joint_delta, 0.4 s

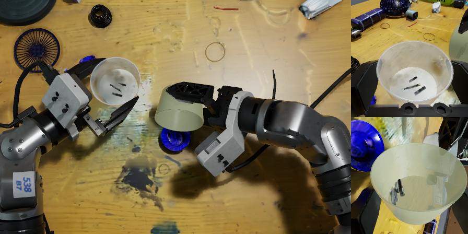R joints -25 -26 15 7 -46 -47 40, 266 -17 63, 30 80 -53, 37 41 83, 67. L joints -13 24 5 -7 -6 20 -52, 302 81 75, 57 -77 -30, -80 -60 1, 72. Camera 153 6 707, 14 -1 -99, -7 -100 0

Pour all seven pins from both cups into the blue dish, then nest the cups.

R579518495404270517337498 L500500500500500500500498
